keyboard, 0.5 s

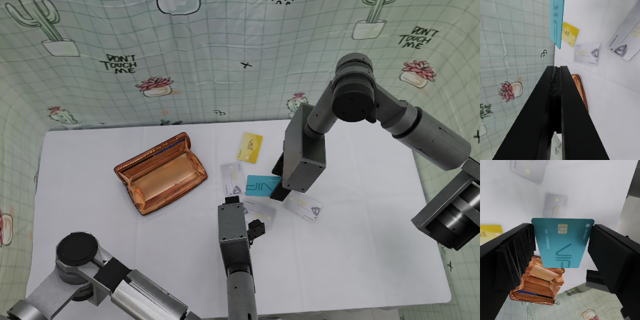R 83 664 229, -27 93 -25, -12 -29 -95, 53. L -15 663 182, -8 55 83, 12 83 -54, 0. Camera 832, 0 92 39, 100 0 0

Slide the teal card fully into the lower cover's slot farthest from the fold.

R> x5 L> d48 r4 s14 i15 e10 l2
